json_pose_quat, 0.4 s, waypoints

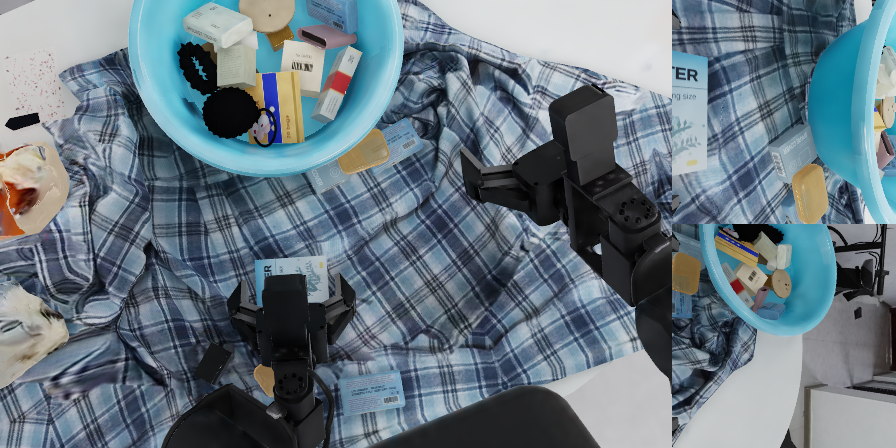R 357 -219 227, 80 14 -59, 15 -99 -3, 107. L 314 38 17, 75 -20 -63, -26 -97 0, 106. Camera 153 36 1093, 19 -7 -98, -33 -94 0
{"right": {"position": [0.357, -0.219, 0.227], "rotation": [0.046, -0.889, -0.061, -0.452], "gripper": 0.107}, "left": {"position": [0.314, 0.038, 0.017], "rotation": [0.057, 0.895, -0.119, 0.426], "gripper": 0.106}}

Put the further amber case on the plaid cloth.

{"right": {"position": [0.358, -0.181, 0.185], "rotation": [0.037, -0.886, -0.044, -0.461], "gripper": 0.098}, "left": {"position": [0.313, 0.066, 0.058], "rotation": [0.064, 0.893, -0.134, 0.424], "gripper": 0.107}}
